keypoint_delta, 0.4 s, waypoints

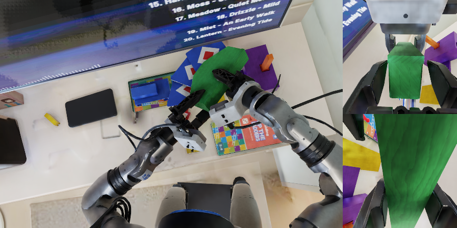R 31 704 216, -60 55 58, -38 -83 40, 35. L 0 694 160, 74 -3 67, 40 82 -41, 53. Camera 850, -11 98 18, 99 12 0

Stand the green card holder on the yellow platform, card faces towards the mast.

R500499499487471516514530488 L508500508484468516516532484
